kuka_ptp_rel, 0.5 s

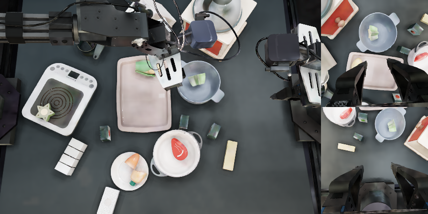R joints 5 -45 45 -4 68 6, 3 -256 213, 0 39 -92, 100 0 0, 54. L joints 5 21 -8 5 58 -9, 65 -51 146, 8 -35 -94, -97 -24 0, 39. Camera -200 -22 787, 26 0 -97, -1 -100 -1

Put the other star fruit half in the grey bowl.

L: PTP_REL {A1 -2.04, A2 -22.60, A3 31.52, A4 -0.61, A5 -8.29, A6 3.91}
L: GRIP(46.6)
